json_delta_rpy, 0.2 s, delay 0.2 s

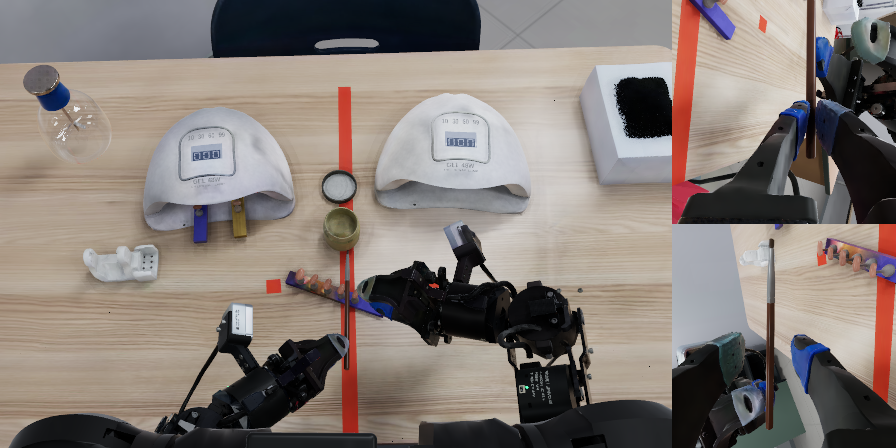R 235 -30 135, 31 85 -42, -14 -40 -91, 29. L 179 6 135, 57 -71 -40, 12 -41 90, 6. Camera -3 -4 867, 41 2 -91, -2 -100 -3

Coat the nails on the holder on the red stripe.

{"right": {"position": {"x": 5.3, "y": 14.1, "z": -7.3}, "rotation": {"roll": -0.3, "pitch": -0.4, "yaw": -0.6}, "grip": 0.26}, "left": {"grip": 0.00}}
